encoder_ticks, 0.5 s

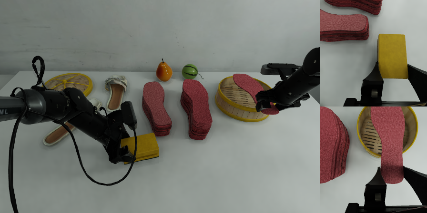R joints -7 108 -83 5 48 -11, 450 -330 111, 37 2 -93, 4 -100 -1, 58. L joints -16 102 -61 -39 43 86, 330 103 58, 11 -48 -87, -97 -26 2, 61. Camera 9 24 512, 74 -2 -67, -1 -100 1
1966,3274,1098,2107,2593,1928,58,1869,3214,1358,1599,2537,3024,61

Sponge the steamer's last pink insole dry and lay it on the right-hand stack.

1956,3011,1461,2406,2560,1308,55,1869,3214,1358,1599,2537,3024,49
